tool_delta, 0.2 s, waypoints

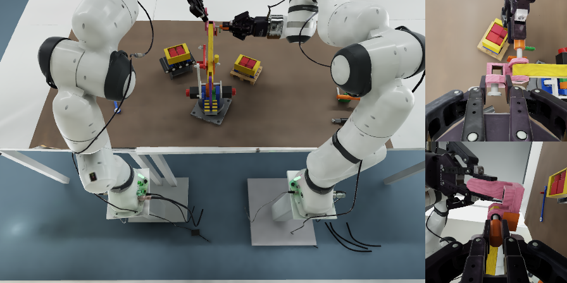R 40 685 827, -100 -3 1, -2 99 13, 17. L -43 664 860, 48 88 -4, 1 -5 -100, 27. Camera 982, -2 91 42, 100 2 0

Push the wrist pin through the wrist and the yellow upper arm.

R501498507501500485484 L500500500500500500473
